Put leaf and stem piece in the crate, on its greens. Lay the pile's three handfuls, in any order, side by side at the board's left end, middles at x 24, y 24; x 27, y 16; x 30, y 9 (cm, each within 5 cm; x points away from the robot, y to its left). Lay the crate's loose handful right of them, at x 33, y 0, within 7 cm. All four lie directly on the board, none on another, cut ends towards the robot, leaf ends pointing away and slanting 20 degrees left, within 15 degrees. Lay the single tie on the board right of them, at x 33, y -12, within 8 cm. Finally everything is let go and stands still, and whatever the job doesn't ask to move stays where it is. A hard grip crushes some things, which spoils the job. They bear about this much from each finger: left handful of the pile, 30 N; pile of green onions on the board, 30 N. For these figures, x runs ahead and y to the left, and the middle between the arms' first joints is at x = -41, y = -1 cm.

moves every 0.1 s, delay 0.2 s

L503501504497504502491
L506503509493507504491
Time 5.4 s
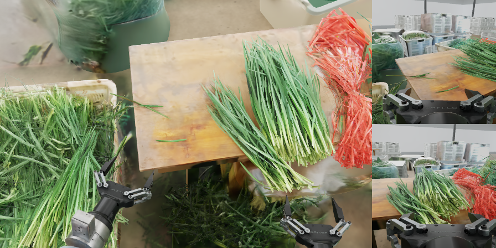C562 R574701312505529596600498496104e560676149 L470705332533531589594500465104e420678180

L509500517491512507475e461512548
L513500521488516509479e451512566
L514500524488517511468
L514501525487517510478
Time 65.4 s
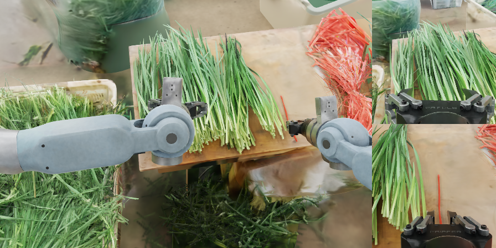C562 R578726373494582557599499512026e622619260 L497696371504574567600500494099e406631302

R500505499
R499505500
R499506501
R500509500
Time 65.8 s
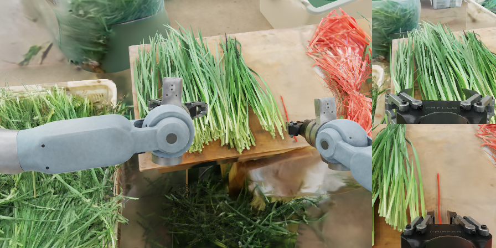C562 R578728373494582557599499512026e621620261 L497696371504574567600500494099e406631302

R500510499
R500500500500500500500
R500500500
hold
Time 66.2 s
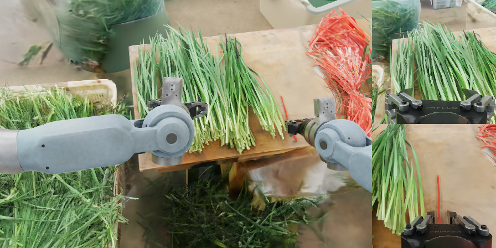C562 R578728374493581559599500512026e621620261 L497696371504574567600500494099e406631302

hold
R500503500500500500488
R500504500500500500488
R500504499500500500478
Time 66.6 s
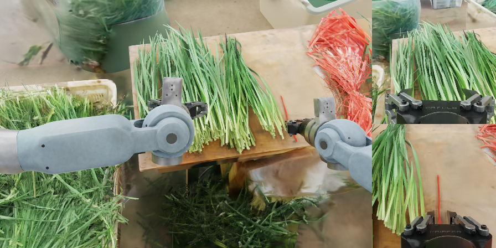C562 R578728374493581559599500512022e621620261 L497696371504574567600500494099e406631302

R501504498500500500484
R502503498500500500493
R501503498
R501503498
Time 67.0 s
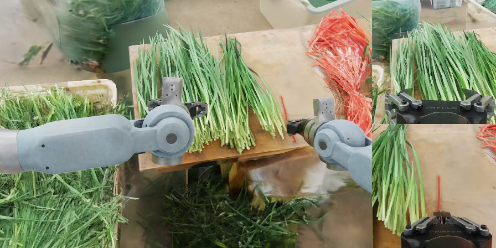C562 R577729375493580559599500512005e621620261 L497696371504574567600500494099e406631302

R501503498
R501491498
R501479498
R500480502
R498487505
R498496501
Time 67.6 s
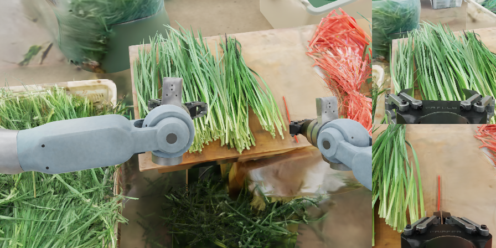C562 R578724374493581558599500512005e622619260 L497696371504574567600500494099e406631302

R499497502
R500497502
R500497502
R499497502
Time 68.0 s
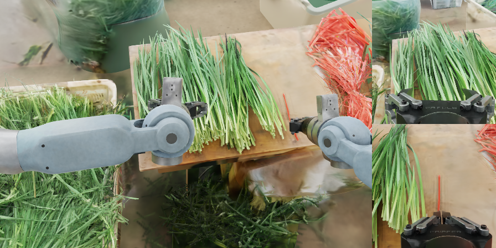C562 R578724374493581558599500512005e622618260 L497696371504574567600500494099e406631302

R499498501
R500498501
hold
hold
hold
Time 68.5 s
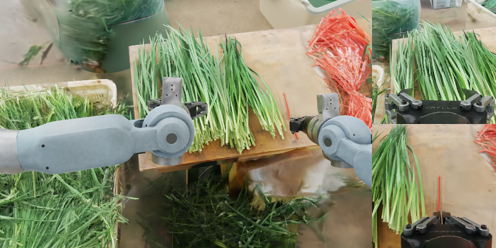C562 R578723374493581559599500512005e622618260 L497696371504574567600500494099e406631302

R497499514499501500496
R493497529498502500496
R491499537
R495504536499502499496
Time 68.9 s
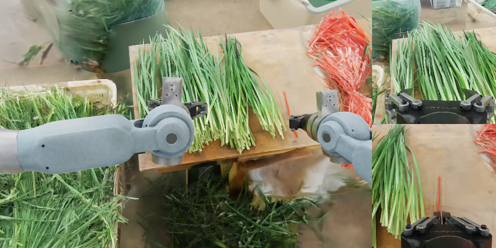C562 R576723379493582557599500511005e618619264 L497696371504574567600500494099e406631302

R500514523
R500518514
R504515504
R502507501
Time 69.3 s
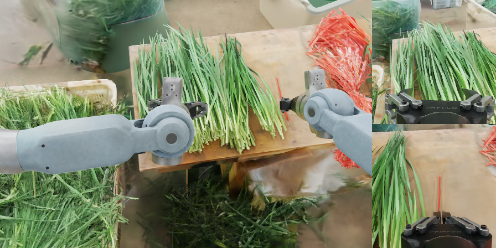C562 R574725389494582557600500510005e611621272 L497696371504574567600500494099e406631302

hold
R499502500
R499502499
R499502499
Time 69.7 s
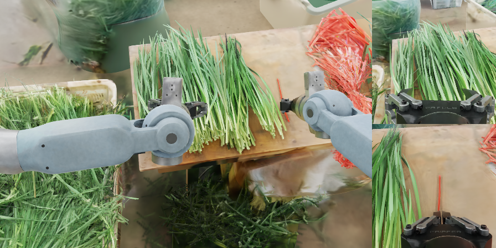C562 R575728390495582557600500509005e609622273 L497696371504574567600500494099e406631302

R499502499
hold
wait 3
R500500500500500500526
R500499500500500500526
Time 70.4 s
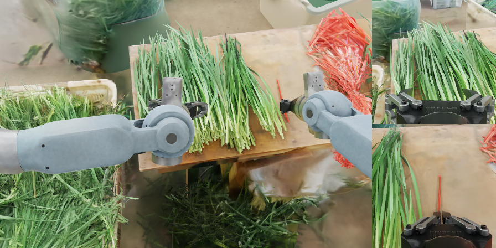C562 R575728390495582557600500509005e610622273 L497696371504574567600500494099e406631302

R502485494500500500521
R504471488500500500506
R506455485
R503449481
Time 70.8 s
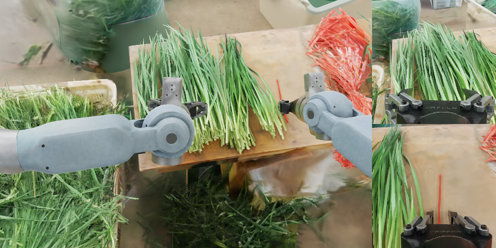C562 R576724387495583556600499509029e613619270 L497696371504574567600500494099e406631302

R501458485
R499470490
R499486494e503486496
R500494499e500490500
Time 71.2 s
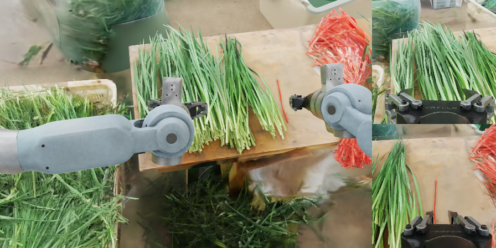C562 R577708381495582556600500509029e619612264 L497696371504574567600500494099e406631302

R501498501
R500498501
R500497501
R500497501
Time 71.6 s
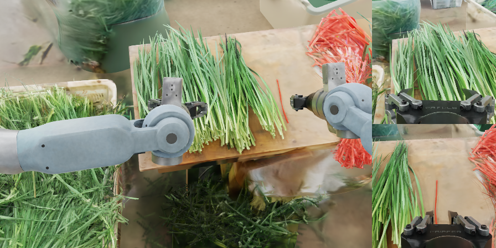C562 R577707380495582556600500510029e620609263 L497696371504574567600500494099e406631302

hold
hold
hold
hold
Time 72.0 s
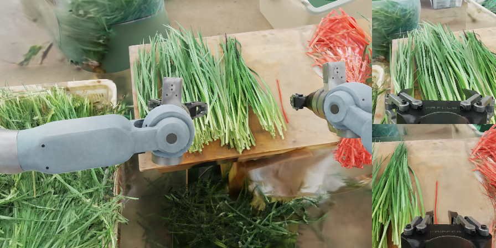C562 R577707380495582557600500509029e620609263 L497696371504574567600500494099e406631302

hold
hold
hold
hold
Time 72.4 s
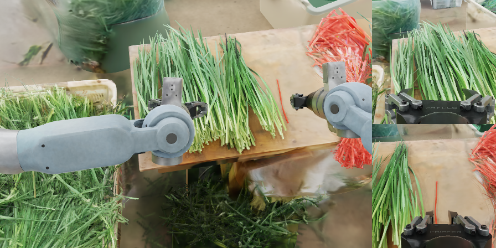C562 R577706380495582557600500509029e620609263 L497696371504574567600500494099e406631302

hold
hold
hold
hold
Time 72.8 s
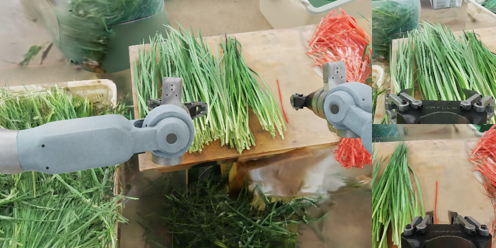C562 R577706380495582557600500509029e620609263 L497696371504574567600500494099e406631302

hold
hold
hold
hold
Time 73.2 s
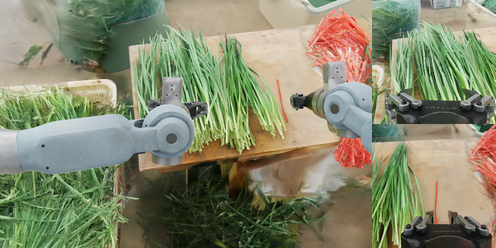C562 R577706380495582557600500509029e620609263 L497696371504574567600500494099e406631302

done
